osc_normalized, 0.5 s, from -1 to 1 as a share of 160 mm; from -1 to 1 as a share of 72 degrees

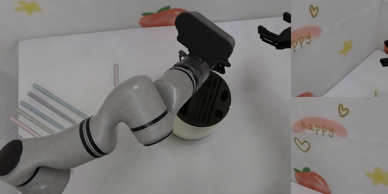R 430 -326 260, 79 21 -58, 27 -96 1, 62. L 398 -177 274, 44 -60 -66, -80 -61 2, 4. Camera 183 34 902, 22 -5 -97, -22 -98 0

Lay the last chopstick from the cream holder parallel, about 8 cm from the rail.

[0.000, 0.000, 0.000, 0.000, 0.000, 0.000, -1.00, 0.105, -0.131, 0.750, -0.122, -0.102, -0.005, 1.00]
